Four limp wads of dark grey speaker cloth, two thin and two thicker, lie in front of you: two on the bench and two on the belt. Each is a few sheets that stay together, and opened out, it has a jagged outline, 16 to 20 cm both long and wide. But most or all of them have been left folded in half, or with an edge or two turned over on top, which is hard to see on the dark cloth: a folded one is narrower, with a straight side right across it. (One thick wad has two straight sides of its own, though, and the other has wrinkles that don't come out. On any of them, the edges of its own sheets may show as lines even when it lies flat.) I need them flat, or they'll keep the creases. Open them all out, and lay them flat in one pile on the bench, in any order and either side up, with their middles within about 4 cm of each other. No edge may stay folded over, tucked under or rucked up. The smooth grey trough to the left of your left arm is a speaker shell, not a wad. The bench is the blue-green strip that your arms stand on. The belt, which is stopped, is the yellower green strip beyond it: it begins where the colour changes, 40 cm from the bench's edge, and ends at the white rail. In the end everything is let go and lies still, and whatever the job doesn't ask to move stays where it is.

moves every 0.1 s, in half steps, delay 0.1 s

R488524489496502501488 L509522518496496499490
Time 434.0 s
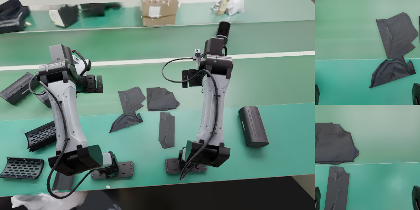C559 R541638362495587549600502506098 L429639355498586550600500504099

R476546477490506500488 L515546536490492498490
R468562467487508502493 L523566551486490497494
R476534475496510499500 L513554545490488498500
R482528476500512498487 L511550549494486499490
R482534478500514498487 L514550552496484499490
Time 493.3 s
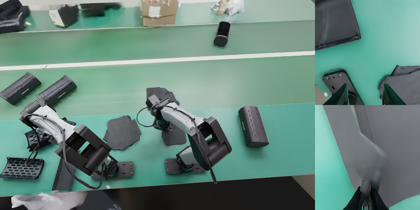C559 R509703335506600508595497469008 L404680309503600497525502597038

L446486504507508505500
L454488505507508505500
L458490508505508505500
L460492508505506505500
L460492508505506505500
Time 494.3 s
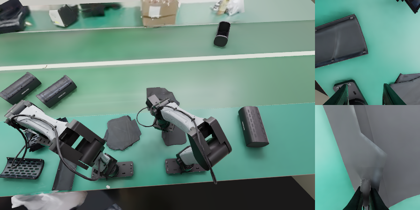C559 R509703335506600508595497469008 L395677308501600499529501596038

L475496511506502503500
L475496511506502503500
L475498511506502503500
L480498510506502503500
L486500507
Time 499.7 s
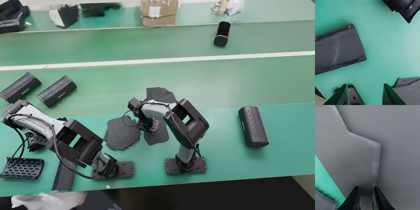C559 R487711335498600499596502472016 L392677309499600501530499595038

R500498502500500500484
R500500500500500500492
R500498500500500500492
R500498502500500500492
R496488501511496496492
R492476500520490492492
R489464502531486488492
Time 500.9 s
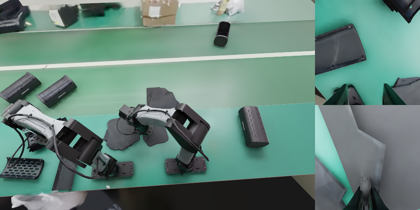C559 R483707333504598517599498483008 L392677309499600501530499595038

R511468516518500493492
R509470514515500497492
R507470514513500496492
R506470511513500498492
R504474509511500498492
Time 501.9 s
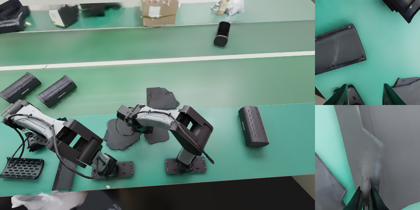C559 R484702335508596526599497483008 L392677309499600501530499595038

hold
R476474495504486493492
R454450493509472485492
R435432489512460480492
R440440486512458472492
R451462480506466471492
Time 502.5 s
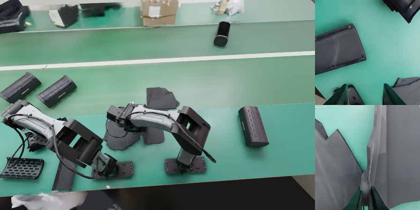C559 R474692334504594534600497497008 L392677309499600501530499595038

R451476478501472474492
R447480477498476479492
R465492483497484483492
R456506483494484497492
R449518482493482507492
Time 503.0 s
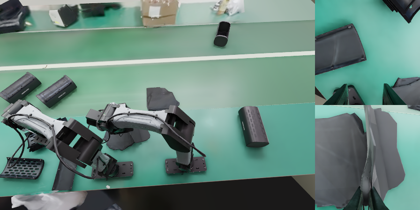C559 R461684330504593537599491514008 L392677309499600501530499595038

R438522482489482512492
R420540480488482518492
R408560482487484524492
R400576480487484524492
R420568482488486520492
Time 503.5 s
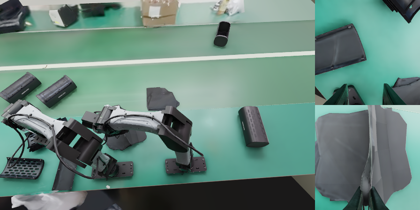C559 R453685327495593535597496522008 L392677309499600501530499595038

R426578481483480515492
R426586481475474511492
R434582485476476508492
R432586483471468504492
R427580486466462508492
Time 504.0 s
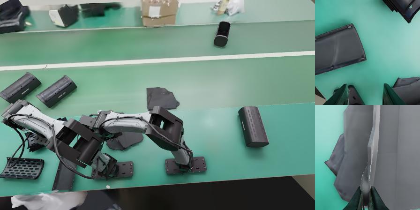C559 R442696324487596527594503533008 L392677309499600501530499595038

R434560491472470509492
R449540492480480510492
R463522491487488512492
R469518492490492510492
R471516494490494510530
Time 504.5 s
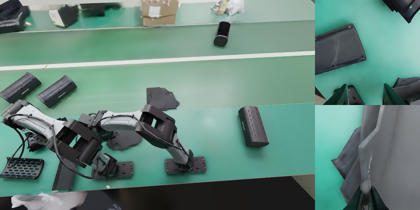C559 R438702323486598516590506544008 L392677309499600501530499595038

R473514495490494508530
R478504496493496507522
R486492499495498505500
R504454511
R520420520
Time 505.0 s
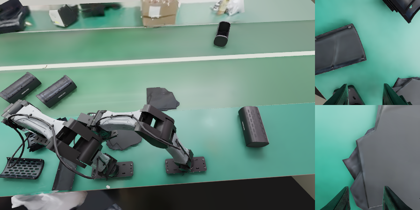C559 R435702322482598513588511546037 L392677309499600501530499595038

R541428530498486498500
R561444532499472496500
R577468535499462494500
R586488537498456491500
R588502531496458489500
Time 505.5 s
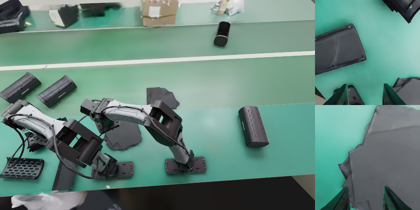C559 R438692331478597513584513553037 L392677309499600501530499595038

R586504531498456489500
R582502528498454491500
R579498526497456493500
R578496530497456495500
R580498528497454495500
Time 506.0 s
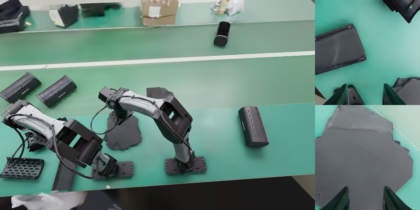C559 R453692341481598509571507570037 L392677309499600501530499595038

R577500523497456493500
R579500522495454493500
R577500521495452493500
R576500519495456495500
R576498519495454495500
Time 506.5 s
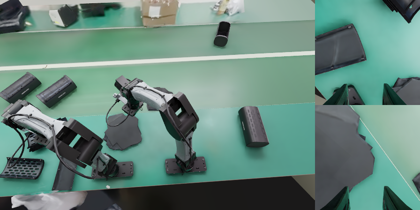C559 R469692353483598506552504585037 L392677309499600501530499595038

R576498519494454497500
R570498518494456497500
R569496522494454497500
R563496523494454497500
R557496523494456499500
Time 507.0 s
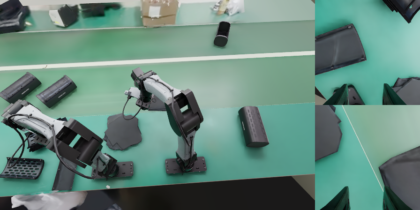C559 R484692362485599504532501595037 L392677309499600501530499595038

R539504510492466498500
R533512500488470498500
R527512497488474498500
R526510501488478500500
R526508501490482500500
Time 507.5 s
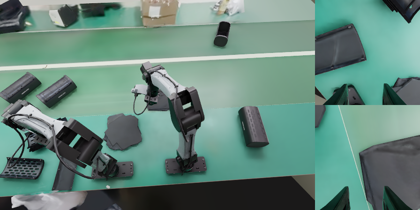C559 R492691369487599503514499599037 L392677309499600501530499595038

R521508496488484500500
R516508491488486500500
R514510491487488502500
R514510489487488502500
R514510491487490502500
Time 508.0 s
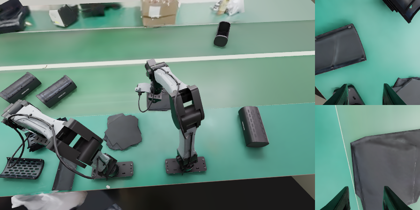C559 R496691372488599503507498600037 L392677309499600501530499595038

R510510490487492502500
R505510487487494502500
R502510482487496502500
R502510480487498502500
R500510480487500502500
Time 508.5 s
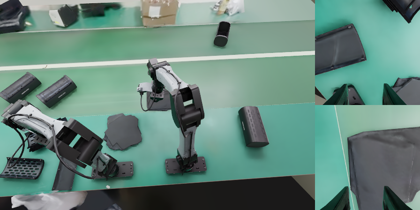C559 R499691373489599502502498600037 L392677309499600501530499595038

R500510480487500502500
R501508484489500502500
R500506488491500502500
R502502492
hold
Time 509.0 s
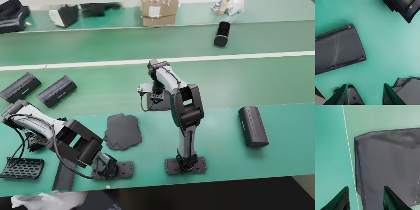C559 R499692371488599497501503600037 L392677309499600501530499595038

hold
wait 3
R502530498502502492500
R507560495501504486500
R509568496501506484500
R513586496502508478500
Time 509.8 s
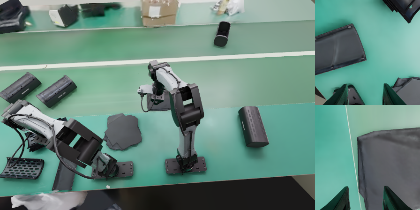C559 R499695369489599495502505600037 L392677309499600501530499595038

R511584504507508477500
R509580506509508477500
R508566510510506482500
R508552512511506488500
R506532513512504492490
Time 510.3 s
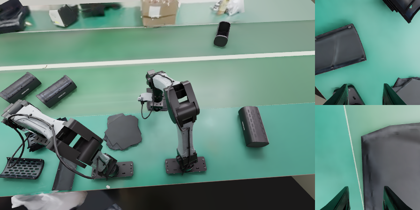C559 R500708367497600492504508600037 L392677309499600501530499595038

R506522511510504492490
R506516509507504493494
R507516505507504493500
R507516504505504493500
R508516502505504493500
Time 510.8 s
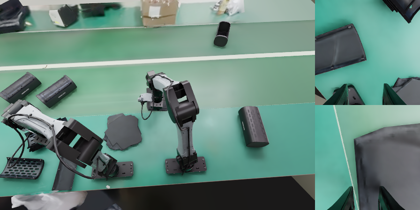C559 R500710369498600495505506600028 L392677309499600501530499595038

R506512501504502493488
R502508502503500494488
R500504502503500496493
hold
hold
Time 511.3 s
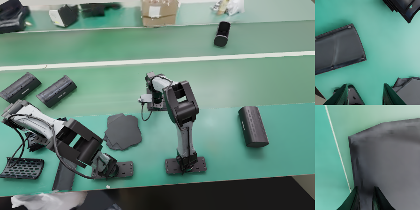C559 R501711369501600497506503600016 L392677309499600501530499595038

hold
R500502498500500500484
R500502498500500500484
R501502496498500502491
R501502496498500502492
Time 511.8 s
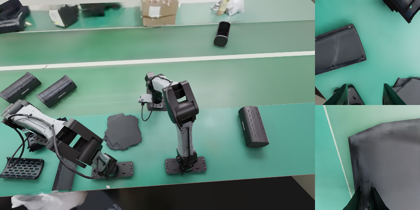C559 R501712369501600498506502600009 L392677309499600501530499595038

R501502496498500502492
R497474495487508502492
R491444492475516503492
R491446492475514503492
R493454486481510504492
R500470478485506503492
R502478480487506504492
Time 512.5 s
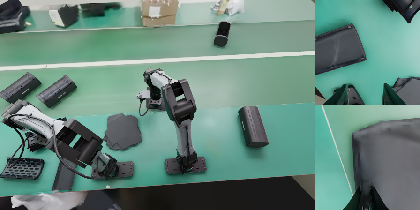C559 R499707370501600491511508599008 L392677309499600501530499595038

R501478486491504504492
R500478488491504504492
R500480492493504503492
R499484496
R501492496
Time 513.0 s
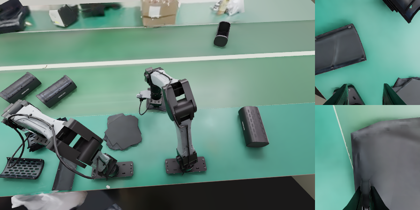C559 R499705369500599487513512598009 L392677309499600501530499595038

R501496496
hold
hold
hold
hold
